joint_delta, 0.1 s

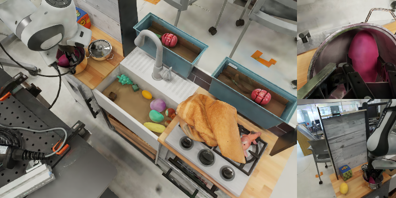R joints 0 55 16 -112 12 167 10, 530 205 29, -6 28 -96, 22 94 26, 40. Camera 323 -401 766, 34 29 -90, 65 -76 0

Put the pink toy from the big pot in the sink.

R478441510448504489495460
